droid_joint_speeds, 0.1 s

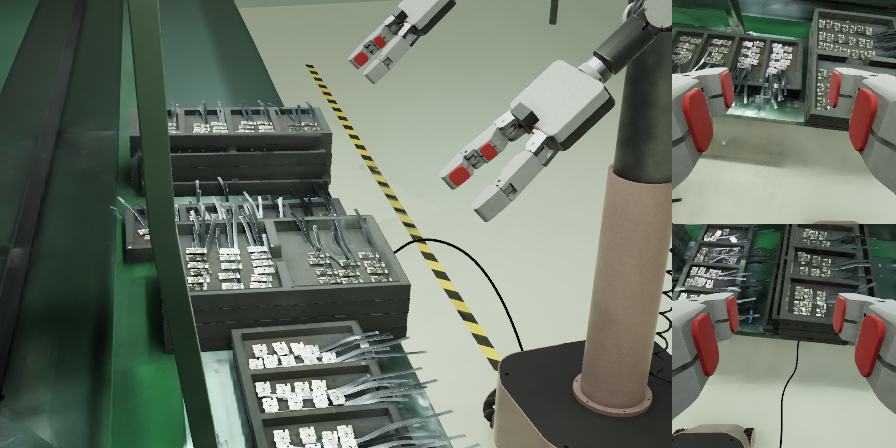R joints -110 92 -110 109 -28 -48 -154, 525 -421 279, 73 -2 -68, -3 -100 0, 106. L joints -89 -93 109 -93 22 47 -29, 620 405 301, 75 0 -66, 1 -100 1, 106. Torso joints 353. Base. Camera 1209 1674 890, -26 -87 -42, -96 28 0

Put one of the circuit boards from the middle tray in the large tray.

[0.00, 0.00, 0.00, 0.00, 0.00, 0.00, 0.00, 0.00, 0.00, 0.00, 0.00, 0.00, 0.00, 0.00, 0.00, 0.00, 0.000, 0.049, 0.005, 0.08]
